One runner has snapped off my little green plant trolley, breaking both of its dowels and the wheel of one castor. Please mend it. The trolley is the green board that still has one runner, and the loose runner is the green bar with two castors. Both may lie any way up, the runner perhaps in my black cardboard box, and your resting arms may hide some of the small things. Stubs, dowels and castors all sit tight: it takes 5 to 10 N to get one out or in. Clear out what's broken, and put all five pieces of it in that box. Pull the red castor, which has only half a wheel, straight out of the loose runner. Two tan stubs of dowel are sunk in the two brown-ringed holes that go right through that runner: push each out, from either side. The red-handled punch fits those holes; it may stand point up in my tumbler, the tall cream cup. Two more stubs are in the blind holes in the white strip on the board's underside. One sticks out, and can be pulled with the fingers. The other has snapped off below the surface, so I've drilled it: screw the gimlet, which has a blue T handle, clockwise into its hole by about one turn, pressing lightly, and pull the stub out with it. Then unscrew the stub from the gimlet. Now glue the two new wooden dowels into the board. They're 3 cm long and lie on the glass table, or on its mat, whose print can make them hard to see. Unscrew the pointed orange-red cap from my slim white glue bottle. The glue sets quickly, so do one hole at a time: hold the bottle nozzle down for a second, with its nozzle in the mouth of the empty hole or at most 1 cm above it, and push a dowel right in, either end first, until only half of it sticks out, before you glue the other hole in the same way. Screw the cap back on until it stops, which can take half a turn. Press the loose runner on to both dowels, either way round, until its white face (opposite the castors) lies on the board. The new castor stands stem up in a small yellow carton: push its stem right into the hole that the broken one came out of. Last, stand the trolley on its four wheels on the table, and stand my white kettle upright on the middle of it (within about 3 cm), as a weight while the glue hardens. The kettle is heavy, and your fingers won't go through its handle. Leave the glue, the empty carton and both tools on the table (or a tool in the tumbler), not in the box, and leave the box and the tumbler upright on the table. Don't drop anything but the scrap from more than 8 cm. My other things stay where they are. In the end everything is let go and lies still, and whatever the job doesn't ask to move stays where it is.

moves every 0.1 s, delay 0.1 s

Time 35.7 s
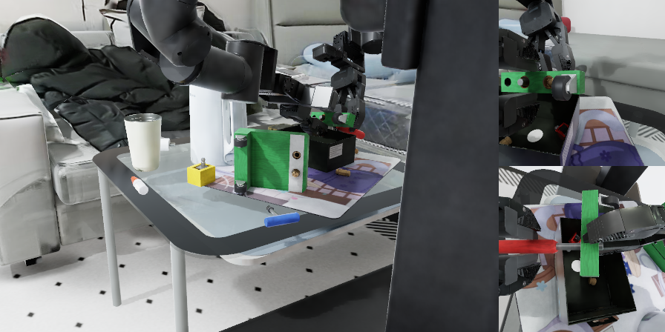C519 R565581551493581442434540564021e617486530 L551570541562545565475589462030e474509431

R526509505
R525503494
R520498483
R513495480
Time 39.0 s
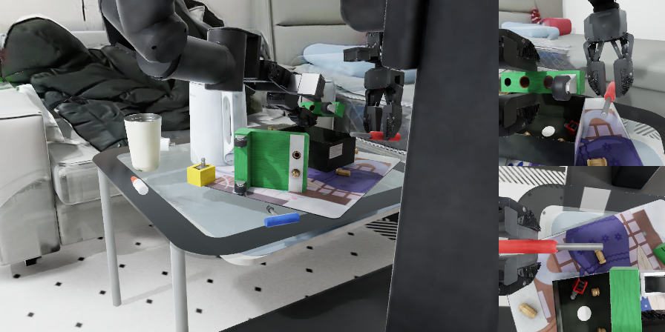C519 R581579523496596473442520579021e649470521 L542561535562545564475589462030e465507423

R501507459510501498490 L497496498
R501509457510501498490 L501498499
R499511457509501499490
R500513458508501499490
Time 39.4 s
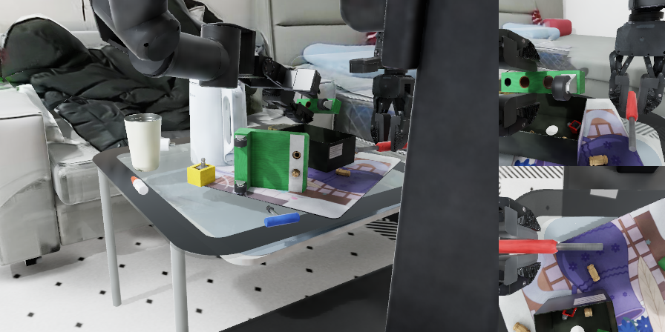C519 R582582512498599489444508583021e649474518 L541560535562545564475589462030e463506421

R501513464507501498490e493533483
R500509473503500499490e495524486
R501513480500500499490
R501515493502500500490
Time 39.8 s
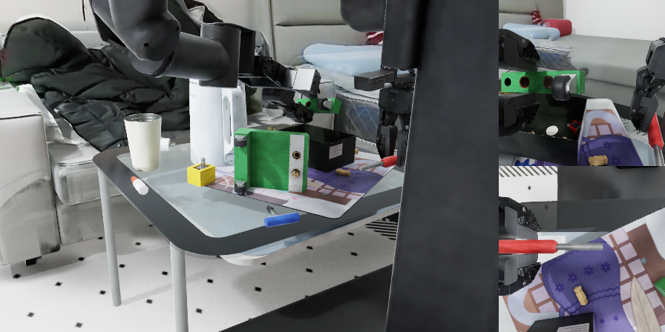C519 R583586501499600497445502584021e647484513 L541560535562545565475589462030e463506421

R501516494
R501514495
R499511496501501500490
R500507497
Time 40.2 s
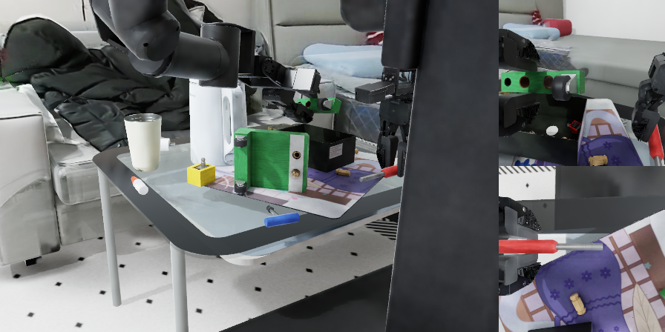C519 R583592499499600500446500584021e646487511 L541560535562545565475589462030e463506421

R500506498
R499507501
R498508500
R499509499
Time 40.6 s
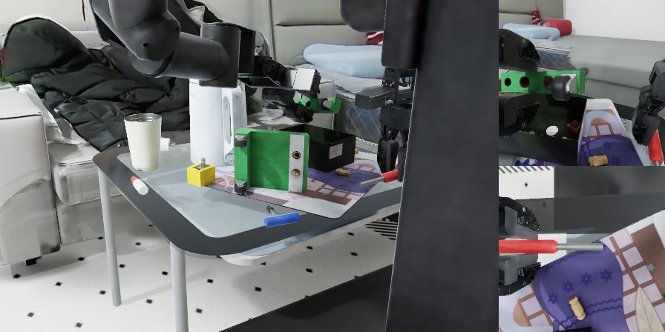C519 R583594498500600500446500584021e646489510 L541560535562545565475589462030e463506421

R499506499
R499503499
R499501500
hold
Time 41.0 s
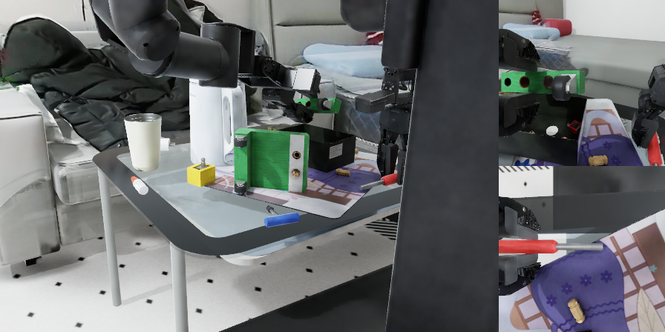C519 R583596498500600500446500584021e646489509 L541560535562545565475589462030e463506421

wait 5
R499501500500500500524
R499501500500500500524
R499501500500500500521
R499500500500500500509
hold
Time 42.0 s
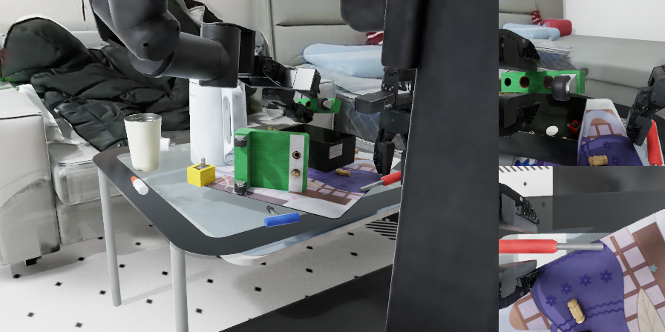C519 R583596498500600500446500584042e645489509 L541560535562545565475589462030e463506421

hold
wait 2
R500487500 L488484487497500505490
R500474499 L477468473493500510490
R499472499 L474467472494499510490
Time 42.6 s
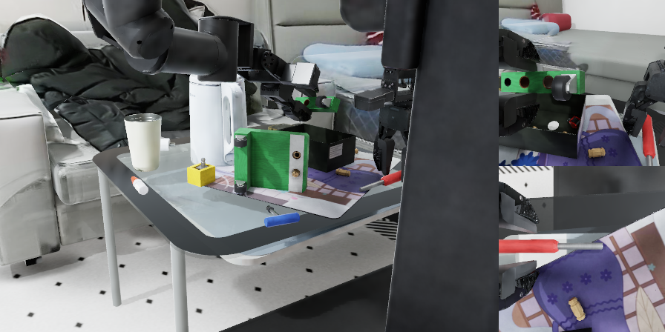C519 R583591499500600500446500584043e646488510 L536555529558554561468584456030e459503417

R499477499 L478477474495499509490
R500480499 L478485474495499509490
R501486500 L485489483497500506490
R501494499 L485493483496500506490
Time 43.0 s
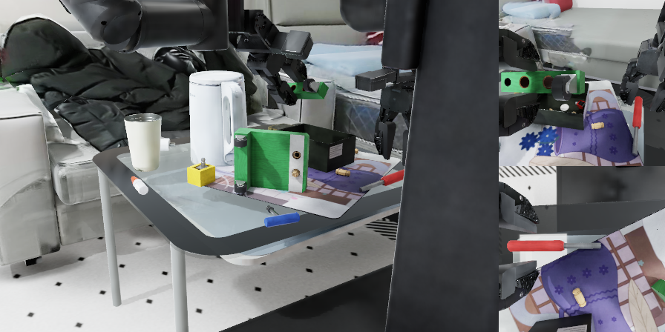C519 R583584498499600500446500584043e646486512 L529548519551563558460577451030e452498409

R501498500 L480494477494499509490
L475493474494499510490
L484494483497500506490
L483497483496499507490
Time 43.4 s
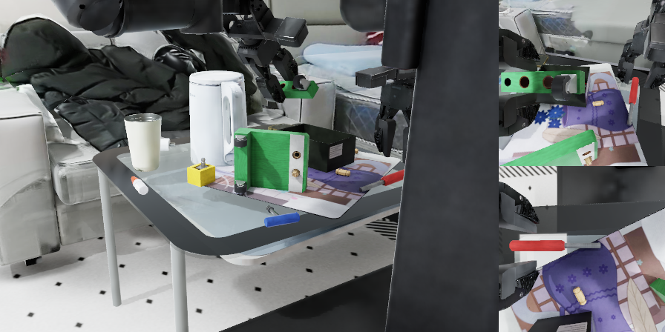C519 R583583499499600500446500584043e647485512 L522546510543573552452568444030e448493404

Re503502494 L479499476494499509490
Re503502494 L476499473494499510490
R502502497 L482499482496499507490
L483499482496500507490
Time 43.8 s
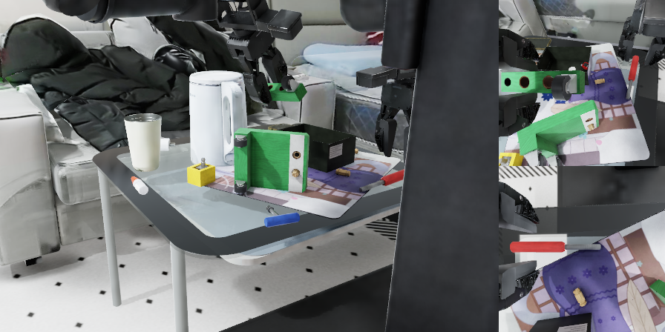C519 R583583498500600500446500584043e647485511 L514546500534582546445557439030e444489399

R499500502 L478499477495500509490
L475499474494499510490e495489486
L483499483496499507490e498494490
L484501482496500507490
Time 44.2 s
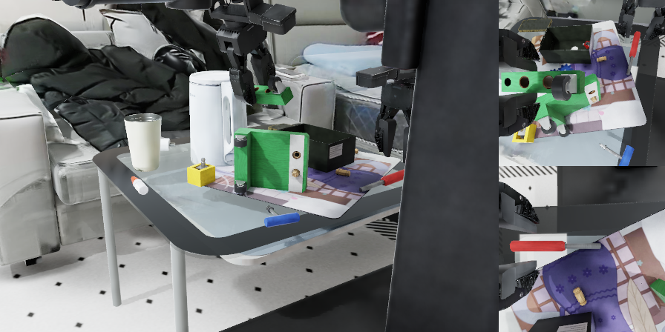C519 R583583498499600500446500584043e647486511 L506546491524589539439545434030e442484395

L479503476494500509490
L476504472493499510490
L484502481496499507490
Re503503494 L485508481496500506490
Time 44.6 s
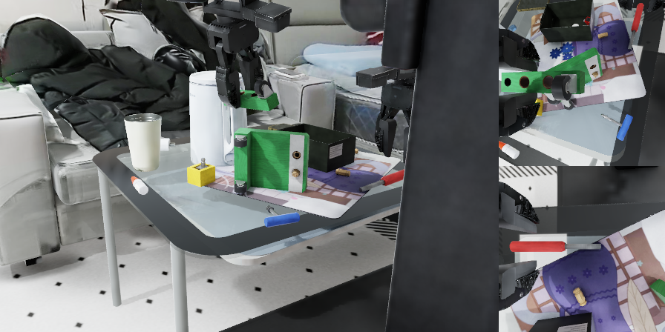C519 R583583498500600500446500584043e648486511 L498547481512594532435532431030e441480391

Re503503493 L482514477494500508490
R502501497 L479518473493500509490
L487512482496500506490
R499499502 L489518484496500505490
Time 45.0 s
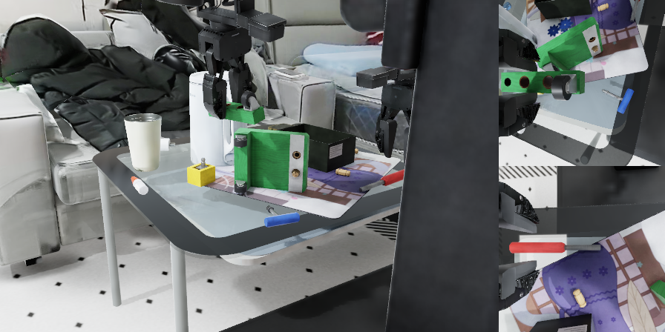C519 R583583498500600500446500584043e648486510 L491552473502597525433520429030e440478387

L488525483496500505490
L485531480495499506490
L490522486496499504490
L494524489497500503490
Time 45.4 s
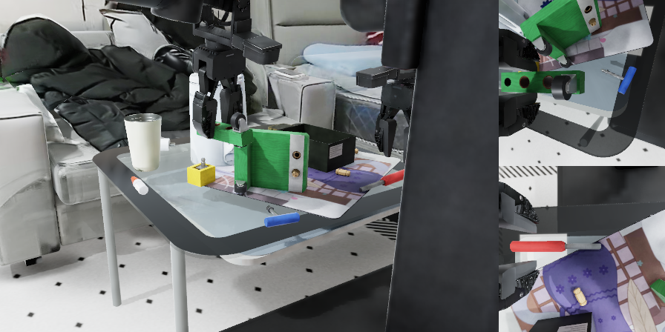C519 R583583498500600500446500584043e648486509 L485562465494598519432510428030e441479385

Re503503493 L494530491498500503490
Re503503493 L494536488497500503490
R502501498 L496525491498500502490
L497526492498500502490
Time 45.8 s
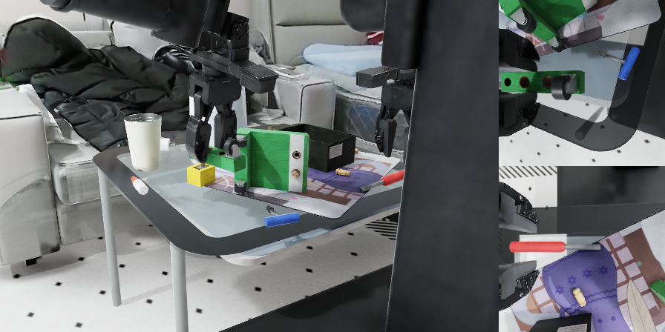C519 R583583498500600500446500584043e649487508 L482572462490598517432505427030e443481385

L496531492498500503490e510515499
L496535490497500503490e511516499
L498524494
L499520498
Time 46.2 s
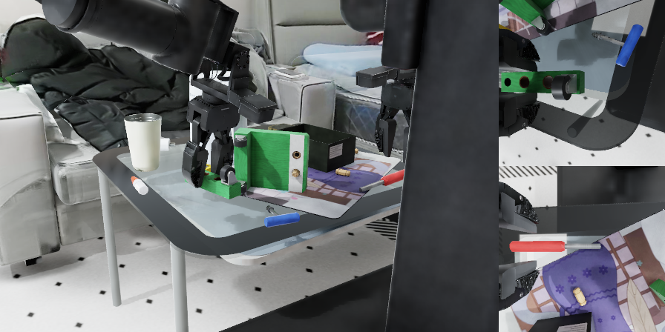C519 R583583498499600500446500584043e649487508 L480583459486598513431500427030e446486385

Re503503493 L500520499
Re503503492 L501519497
R501502497 L501515498
L501513499499500501490
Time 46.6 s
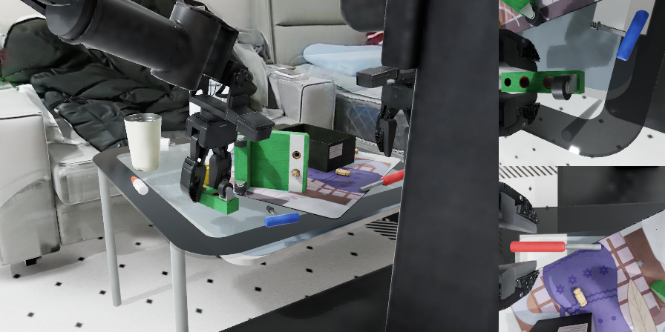C519 R583583498500600500446500584043e650487506 L479590458486598513432500427030e447488385

L501509500
L502508500
L501508500
L502509500
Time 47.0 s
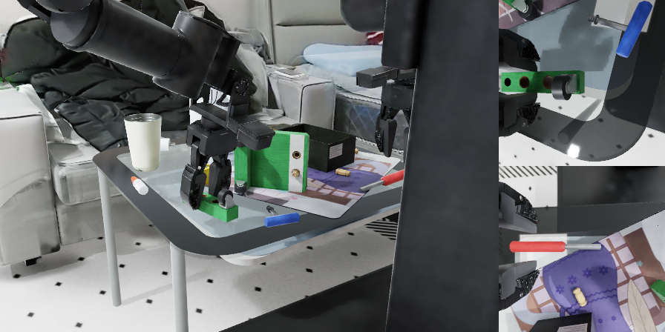C519 R583583498500600500446500584043e650488506 L479594458485598512432499427030e449490386

L502509500
Re503503493 L502508500
Re503503493 L502505500
R501500498 L502505500
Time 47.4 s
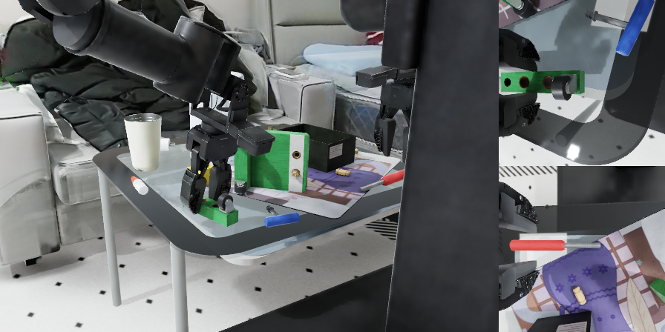C519 R583583498499600500446500584043e650488505 L479595458485598512431499427030e449491387

R500500500 L500500500
L500500500
L500496500
L499497500
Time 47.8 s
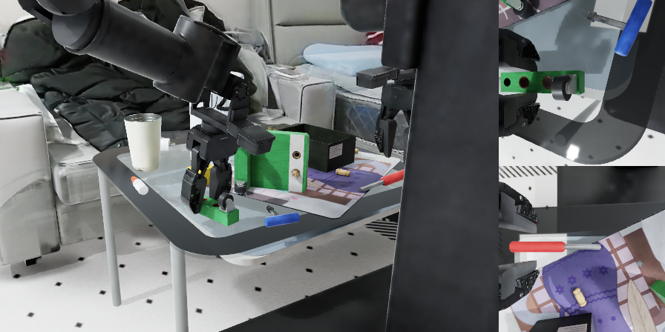C519 R583583498500600500446500584043e651488504 L479595458485598512431499427030e449490386

L499497501
hold
hold
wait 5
L500500500500500500520
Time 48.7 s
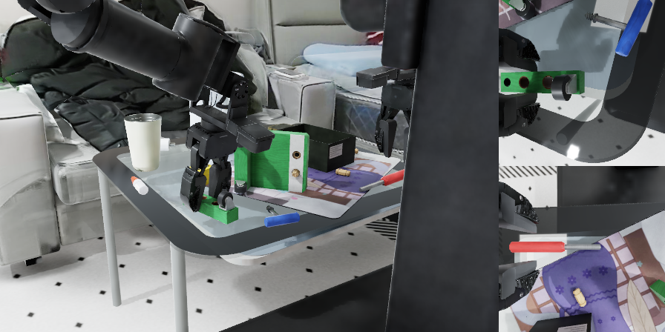C519 R583583498500600500446500584043e651488504 L479594458485598512431499427030e449490386

L500500500500500500520
L500500500500500500518
L500500500500500500509
hold
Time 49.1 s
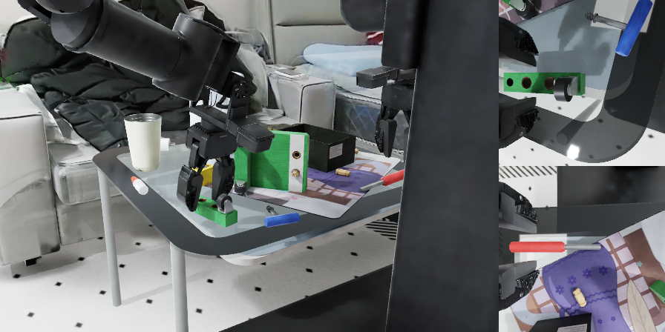C519 R583583498500600500446500584043e651488504 L479594458485598512431499427048e449490386

hold
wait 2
L502486498
L503471497
L504470498
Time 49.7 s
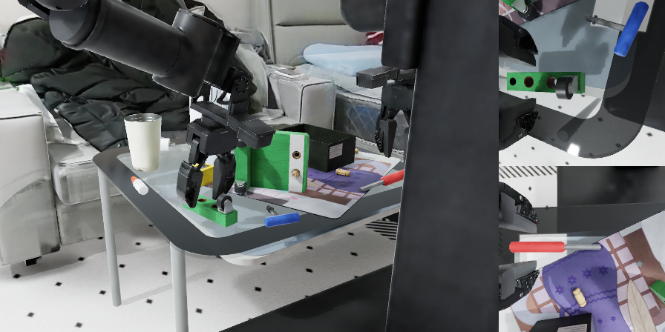C519 R583583498500600500446500584043e651488504 L480589457485598512431499427049e448488385

L502474505504494498506
L501475510507489496506
L500482513508486494505
Re503503493 L500490515509485493500
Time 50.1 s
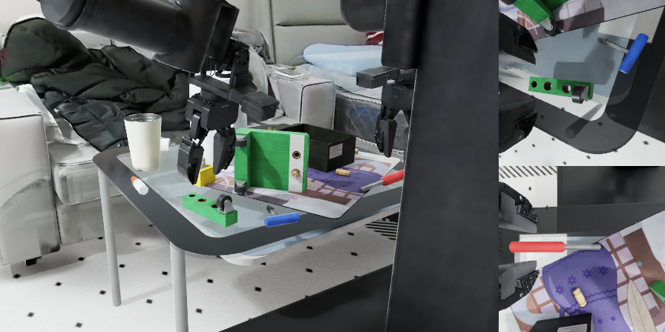C519 R583583498500600500446500584043e651489504 L480580460487598517440506421054e446484382

Re503503491 L499494515509485492500
R502501498 L499495514509485492500
L498495515508485492500
L499495514508485491500
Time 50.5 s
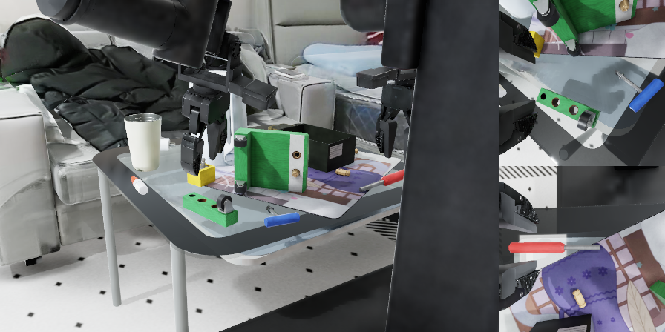C519 R583583498500600500446500584043e651489502 L479577467493596528460523411055e446483379

L498494515508485491500
L498494514507485491500
L499494515507486490500
Re502503492 L500494515508486489500
